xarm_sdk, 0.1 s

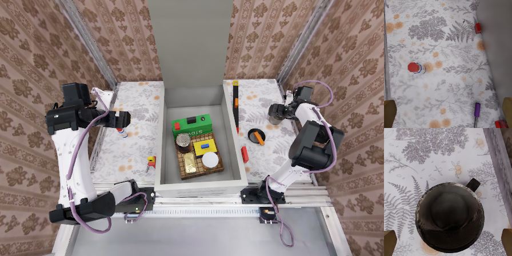R 407 -461 98, 49 -10 -87, -22 -98 0, 93. L 258 330 304, 57 -7 -82, -13 -99 0, 92. Camera -108 3 845, 50 3 -87, 0 -100 -3
right.set_servo_cartesian([406.8, -461.1, 98.1, -179.7, -29.8, -12.8])
right.set_gripper_position(846)
left.set_servo_cartesian([258.0, 330.2, 303.8, -179.8, -34.8, -7.4])
left.set_gripper_position(837)

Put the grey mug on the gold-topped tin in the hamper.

right.set_servo_cartesian([409.3, -460.3, 96.2, -179.6, -30.1, -12.6])
right.set_gripper_position(850)
left.set_servo_cartesian([258.1, 330.1, 303.6, -179.9, -34.7, -7.3])
left.set_gripper_position(846)
